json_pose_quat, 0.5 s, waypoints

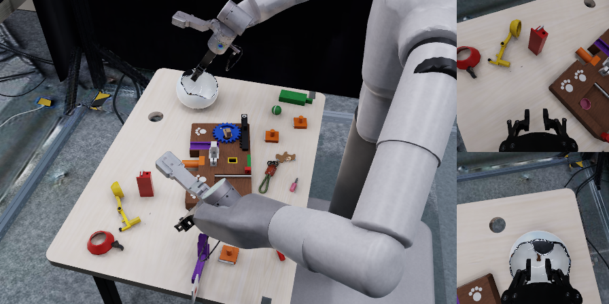R 539 -252 117, 49 -8 -87, -16 -99 0, 25. L 415 244 81, 47 -37 -80, -46 -88 14, 25. Camera 167 853 984, 17 -67 -72, -97 -24 0
{"right": {"position": [0.539, -0.252, 0.117], "rotation": [0.020, 0.963, -0.076, 0.258], "gripper": 0.025}, "left": {"position": [0.415, 0.244, 0.081], "rotation": [0.136, 0.926, -0.206, 0.285], "gripper": 0.025}}

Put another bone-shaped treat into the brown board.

{"right": {"position": [0.552, -0.261, 0.028], "rotation": [0.022, 0.962, -0.078, 0.259], "gripper": 0.024}, "left": {"gripper": 0.024}}
